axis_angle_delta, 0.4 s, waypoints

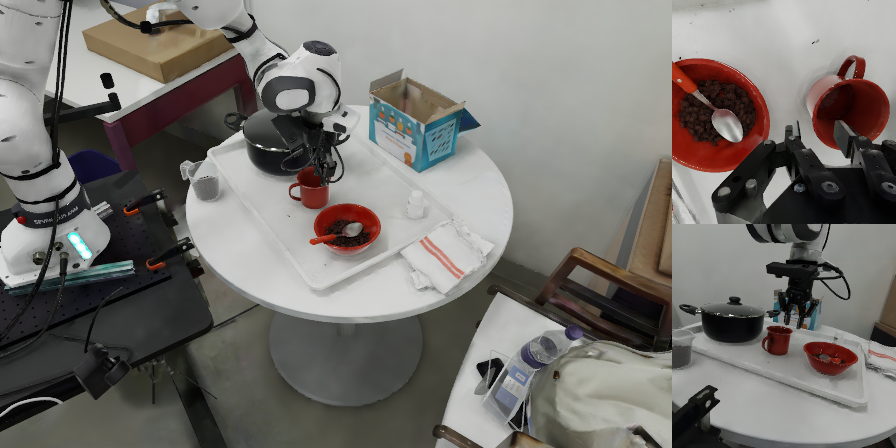R 573 -88 114, 0 4 -100, 13 99 4, 38. Camera 105 -928 855, 38 62 -69, 85 -52 0

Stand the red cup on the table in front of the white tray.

position: -0.2 0.4 -4.8; rotation: -0.74 -0.16 0.66 0.2; gripper: 3.8
